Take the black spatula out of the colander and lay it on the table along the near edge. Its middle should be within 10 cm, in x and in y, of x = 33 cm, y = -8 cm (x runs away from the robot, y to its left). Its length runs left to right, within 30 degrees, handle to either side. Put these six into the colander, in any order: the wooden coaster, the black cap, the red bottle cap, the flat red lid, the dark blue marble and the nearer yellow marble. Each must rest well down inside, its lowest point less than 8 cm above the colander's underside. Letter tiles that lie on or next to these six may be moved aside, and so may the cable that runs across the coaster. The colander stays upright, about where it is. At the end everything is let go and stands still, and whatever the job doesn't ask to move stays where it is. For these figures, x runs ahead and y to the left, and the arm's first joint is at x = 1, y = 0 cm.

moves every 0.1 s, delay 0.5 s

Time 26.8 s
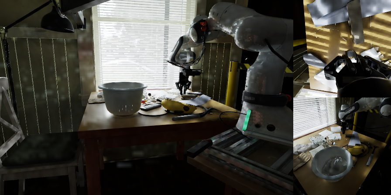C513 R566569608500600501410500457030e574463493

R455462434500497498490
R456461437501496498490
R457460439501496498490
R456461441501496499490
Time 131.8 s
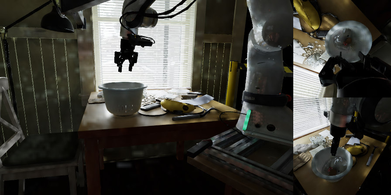C513 R468523505487598513433501426070e566410436

hold
hold
hold
hold
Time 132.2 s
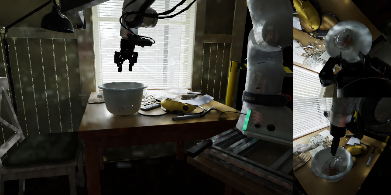C513 R468523505487598513433501426070e566410436

hold
hold
hold
hold
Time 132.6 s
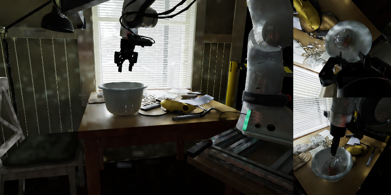C513 R468523505487598513433501426070e566410436

done
